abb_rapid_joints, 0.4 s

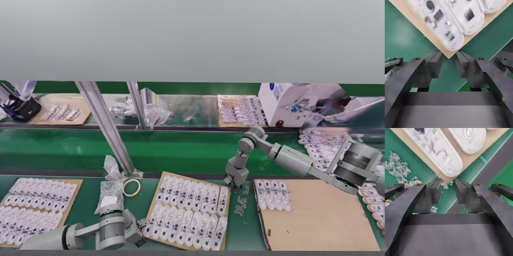R joints 139 -81 -138 -57 46 85 -73, 494 -187 28, -2 1 -100, 85 53 -1, 24. L joints 86 92 -37 -96 -4 92 -15, 279 229 28, 2 -1 -100, -84 -55 -1, 26. Torso joints 51. Base. Camera 108 0 918, 66 1 -75, 0 -100 -1
T_ROB_R: MoveAbsJ [139.2,-80.6,-137.7,-57.1,46.0,84.5,-72.7], vmax, fine, tool0;
T_ROB_R: g_MoveTo 24.5;
T_ROB_L: MoveAbsJ [85.6,92.2,-36.9,-96.4,-4.1,91.7,-15.0], vmax, fine, tool0;
T_ROB_L: g_MoveTo 26.4;
Set_torso [50.9];
Set_base [0.0,0.0,0.0];

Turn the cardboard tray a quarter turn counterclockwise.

T_ROB_R: MoveAbsJ [142.5,-82.6,-138.8,-50.7,47.7,82.9,-80.5], vmax, fine, tool0;
T_ROB_R: g_MoveTo 20.4;
T_ROB_L: MoveAbsJ [88.2,94.9,-36.5,-96.0,-0.4,92.1,-20.5], vmax, fine, tool0;
T_ROB_L: g_MoveTo 22.0;
